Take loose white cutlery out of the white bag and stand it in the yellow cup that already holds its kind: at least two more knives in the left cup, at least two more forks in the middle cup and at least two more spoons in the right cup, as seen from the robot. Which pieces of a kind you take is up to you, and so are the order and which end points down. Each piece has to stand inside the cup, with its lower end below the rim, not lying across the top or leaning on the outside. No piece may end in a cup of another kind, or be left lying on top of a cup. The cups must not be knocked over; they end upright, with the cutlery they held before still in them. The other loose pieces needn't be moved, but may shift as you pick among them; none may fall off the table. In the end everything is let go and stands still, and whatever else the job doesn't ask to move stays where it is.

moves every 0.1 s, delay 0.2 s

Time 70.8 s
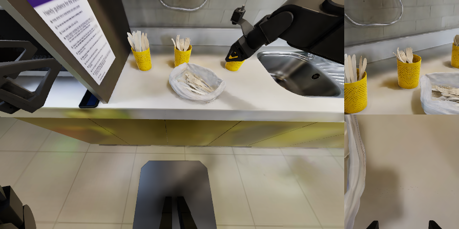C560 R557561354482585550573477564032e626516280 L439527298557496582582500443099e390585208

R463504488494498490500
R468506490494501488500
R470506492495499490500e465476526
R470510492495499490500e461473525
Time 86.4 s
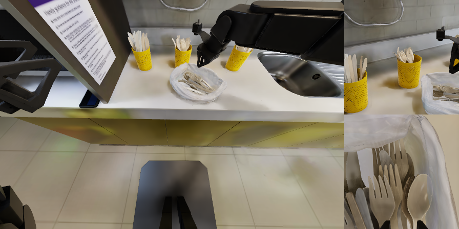C560 R530572355481594529574494567017e604512300 L439527298557496582582500443099e390585208

R502504495492499492500
R502501499497501496500
R501500499497501497500e490484503
R501500496496500496500e489481503
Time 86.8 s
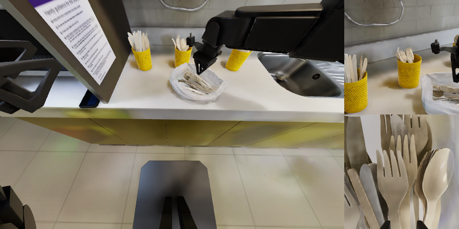C560 R530577351494599515572494569017e598510304 L439527298557496582582500443099e390585208

R502499499497499494500
R500500498497499496500
R502502498496500496500
R502502497496500496500e487485503
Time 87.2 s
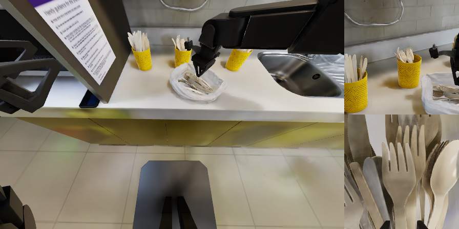C560 R531579349500600509571494570017e594507305 L439527298557496582582500443099e390585208

R500500499498500498500e487481502
R501494503
R501494503
R500495502
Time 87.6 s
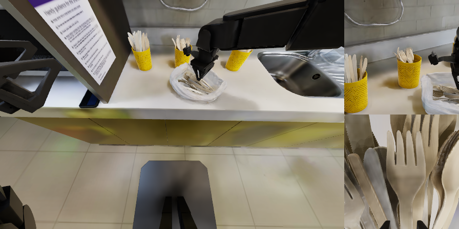C560 R531581347505600504571494571017e590504306 L439527298557496582582500443099e390585208

R500495502
R500495502
R500496501
R501498501
hold
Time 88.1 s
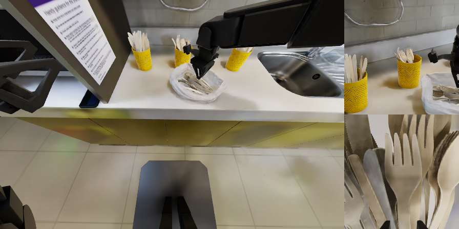C560 R531580347505600504571494570017e590502306 L439527298557496582582500443099e390585208

hold
R499504502500499500500
R497509504500498499500
R498509503
R498511500
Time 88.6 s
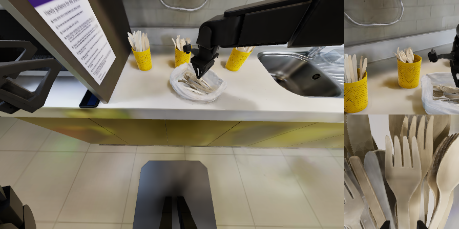C560 R531580348504600505570494571017e590502306 L439527298557496582582500443099e390585208

R499514498e492499503
R500514497e492498503
R501511497
R498506500
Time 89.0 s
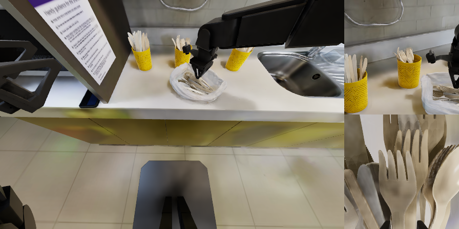C560 R531583349504600505570493571017e588502307 L439527298557496582582500443099e390585208

R498504500
R498507499
R498510499
R498508499
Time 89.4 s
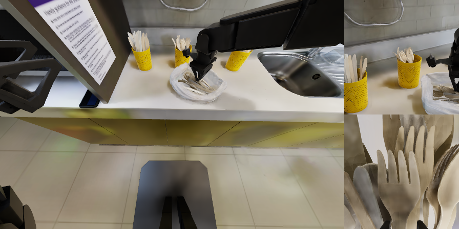C560 R531585349505600505570493571017e587502307 L439527298557496582582500443099e390585208

R499508498
R499508497
R499508497
R499508497
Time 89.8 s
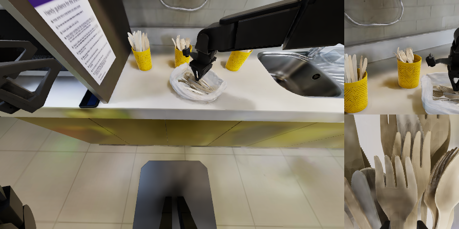C560 R531585350504600505570493571017e587503307 L439527298557496582582500443099e390585208

R499508496
R499506497
R499503498
hold
hold
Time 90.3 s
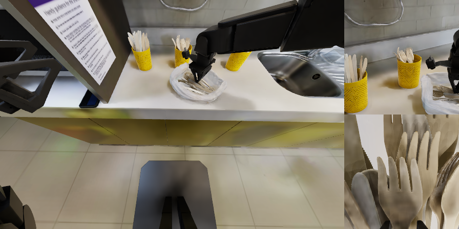C560 R531586349505600505570493571017e587503308 L439527298557496582582500443099e390585208

hold
hold
hold
hold
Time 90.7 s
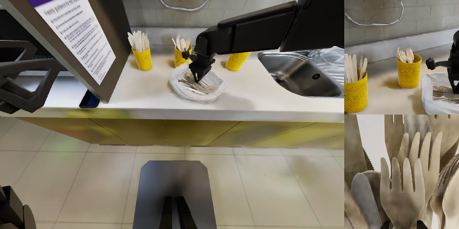C560 R531587349505600504570493571017e587504308 L439527298557496582582500443099e390585208

hold
R500500500
R501502500
hold
hold
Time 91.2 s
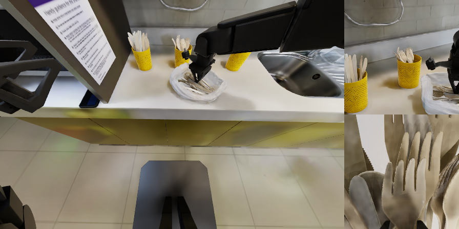C560 R531587349505600505570493571017e587504308 L439527298557496582582500443099e390585208

hold
hold
R501500500500500500495
R501500500500500500495
R501500500500500500492
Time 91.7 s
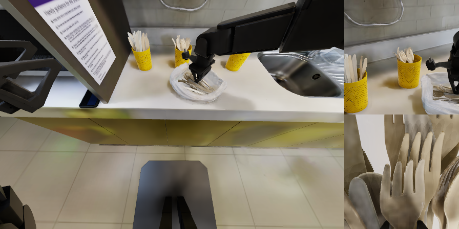C560 R531587349505600505570493571016e587504308 L439527298557496582582500443099e390585208

R501499500500500500495
R501499500500500500495
R501500500500500500505
hold
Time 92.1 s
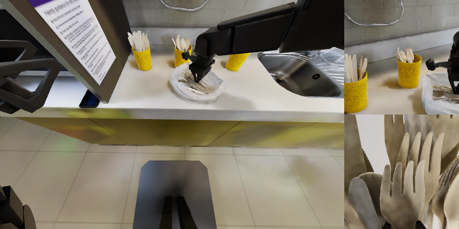C560 R531587349505600505570493572015e587504308 L439527298557496582582500443099e390585208

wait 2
R500494501
R500488502
R496480506
R492474510
R492459512506501506500
R490447511511501512500
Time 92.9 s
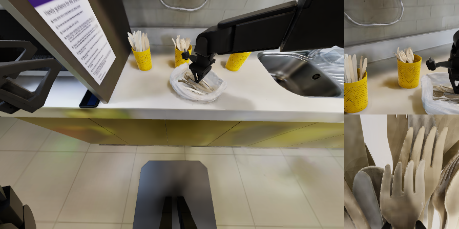C560 R531586348506600503569493572015e587503307 L439527298557496582582500443099e390585208

R493440507513500515500
R500443502513500515500
R498451505512499515500
R494455509512498515500
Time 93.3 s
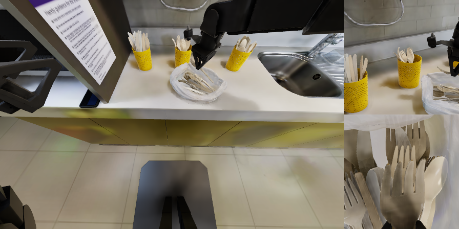C560 R529569353493598516570493571015e593496303 L439527298557496582582500443099e390585208

R493461515513499515500
R494465518513500515500
R495470520513500514500
R495473524513500514500e513515496
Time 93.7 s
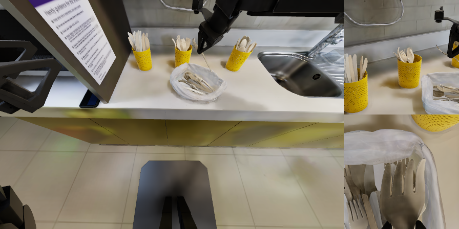C560 R526555358473591532571496571015e601495298 L439527298557496582582500443099e390585208

R497478525512501514500e512519498
R500482528511502516500
R503480528512502515500
R503478529512503515500
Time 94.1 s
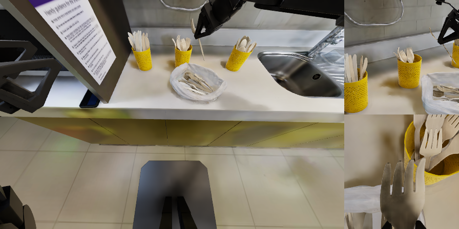C560 R522545366455576547569496572015e605499297 L439527298557496582582500443099e390585208

R503482528511502514500
R504486527511502514500
R507491520506503509500
R506493517505502508500
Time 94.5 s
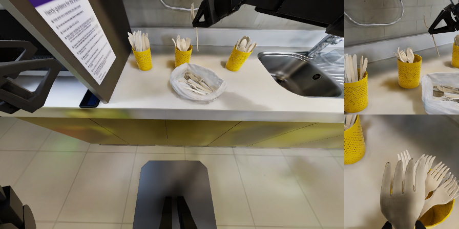C560 R519539375441556558569498572015e606504297 L439527298557496582582500443099e390585208

R503490518508502509500
R504494519507502509500
R503497512503501505500
R504496512503502504500
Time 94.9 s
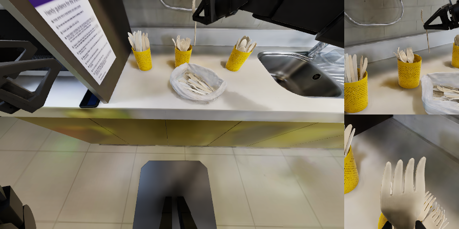C560 R520536381436543564570499571015e607508298 L439527298557496582582500443099e390585208

R500493511505501505500e499511503
R499496511504501506500e498513503
R497498510503501506500
R497496510504500505500
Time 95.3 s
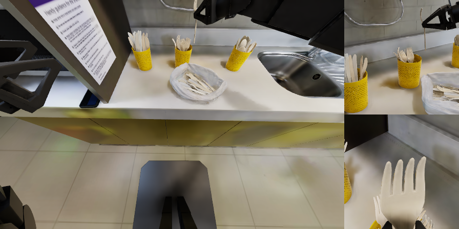C560 R521536385434535566571499571015e607512298 L439527298557496582582500443099e390585208

R497494510505500505500
R499497508502501504500
R499499505
R498496503
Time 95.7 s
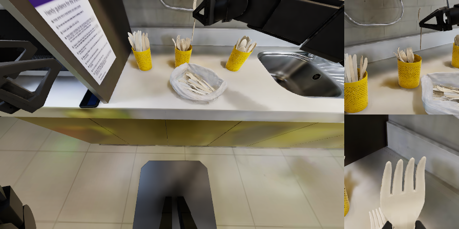C560 R520536388432528568571500571015e606515299 L439527298557496582582500443099e390585208

R498495502
R498496502
R498496502
R498497502
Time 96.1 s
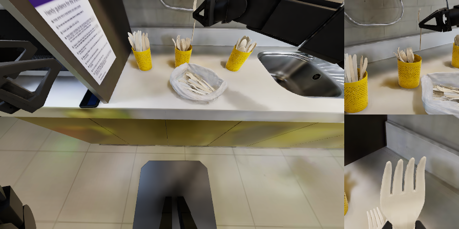C560 R520536388432527568571500571015e606515299 L439527298557496582582500443099e390585208

hold
hold
hold
hold
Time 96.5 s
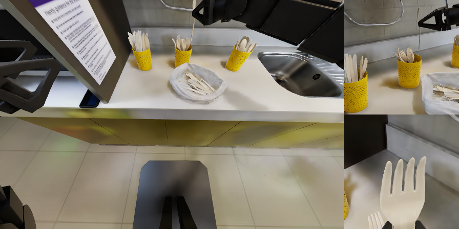C560 R520535389432526568571500571015e605516300 L439527298557496582582500443099e390585208

R498508501
R496517502501500500500
R496527501
R498531500
R501532500
R502536500
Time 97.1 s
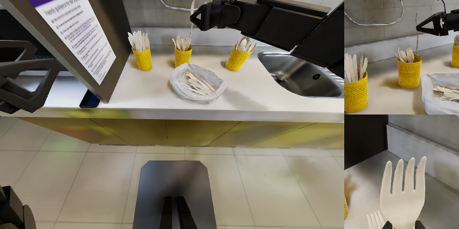C560 R518540389431524569571501571015e605519300 L439527298557496582582500443099e390585208

R501525499
R500522499e499514500
R500518500e499514500
R500523499
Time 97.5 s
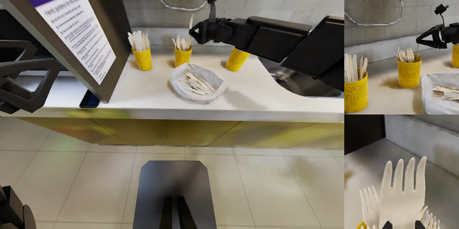C560 R519551389432525569571500570015e604524301 L439527298557496582582500443099e390585208

R501513500
R501508500
R501509500
R500512499
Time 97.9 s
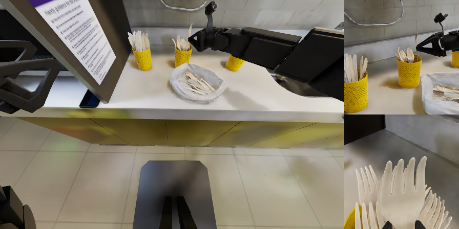C560 R519557389432525569571501570015e604528301 L439527298557496582582500443099e390585208

R500511499
R500509500
R500509500
R500511500
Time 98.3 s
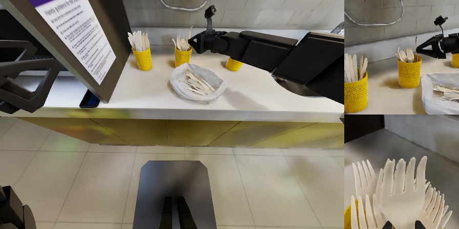C560 R519559389432524569571501570014e603530301 L439527298557496582582500443099e390585208

R500510499
R500506499500499498514
R500504499501499499508
R500502499
